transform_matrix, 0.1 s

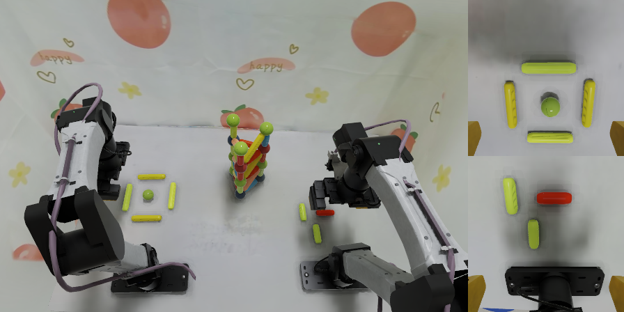R 142 -235 152, -1 0 -100, 1 -100 0, 93. L 233 342 150, -1 17 -99, 100 0 -1, 92. Camera -124 20 829, 52 0 -85, -1 -100 -1
right matrix: 1.000 0.005 -0.013 0.142 0.005 -1.000 -0.003 -0.235 -0.013 0.003 -1.000 0.152; gripper: 0.093
left matrix: -0.002 1.000 -0.011 0.233 0.986 0.004 0.166 0.342 0.166 -0.010 -0.986 0.150; gripper: 0.092

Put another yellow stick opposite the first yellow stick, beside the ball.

right matrix: 1.000 0.005 -0.013 0.143 0.005 -1.000 -0.003 -0.235 -0.013 0.003 -1.000 0.152
left matrix: 0.001 1.000 -0.008 0.234 0.986 0.000 0.165 0.341 0.165 -0.008 -0.986 0.152; gripper: 0.094
